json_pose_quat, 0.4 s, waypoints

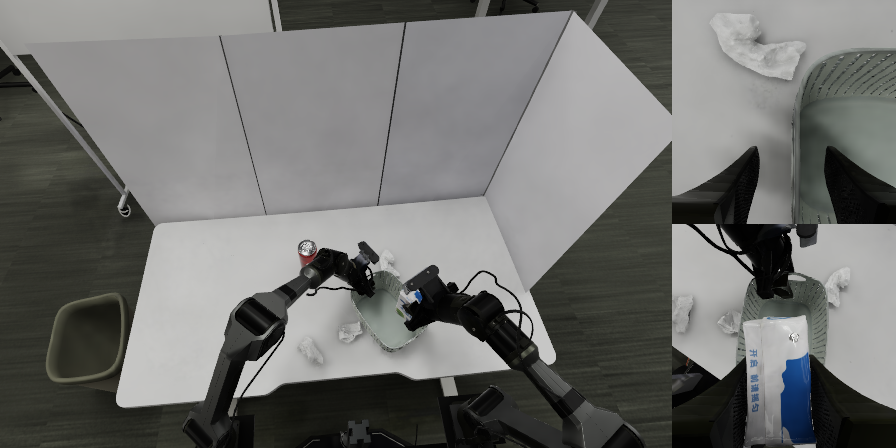R 221 -169 260, 46 33 -82, 59 -81 0, 36. L 370 -82 71, 12 -43 -90, -86 -50 12, 46. Camera -107 19 1074, 57 -2 -82, -7 -100 -2
{"right": {"position": [0.221, -0.169, 0.260], "rotation": [0.091, -0.908, -0.295, -0.284], "gripper": 0.036}, "left": {"position": [0.370, -0.082, 0.071], "rotation": [0.162, 0.850, -0.475, 0.161], "gripper": 0.046}}

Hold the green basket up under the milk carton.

{"right": {"rotation": [0.092, -0.907, -0.297, -0.286], "gripper": 0.000}, "left": {"position": [0.372, -0.085, 0.076], "rotation": [0.163, 0.848, -0.476, 0.168], "gripper": 0.001}}
